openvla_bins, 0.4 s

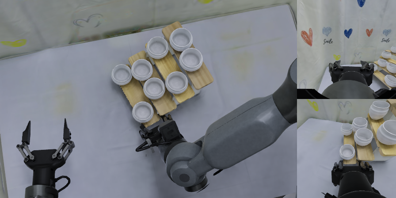R 6 63 1199, -28 -27 92, 87 -48 12, 55. L -250 57 1016, -6 -87 49, 100 -7 0, 88. Camera 1227, 0 -25 -97

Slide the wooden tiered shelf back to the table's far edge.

157 122 130 128 116 80 39 128 128 128 128 128 128 253
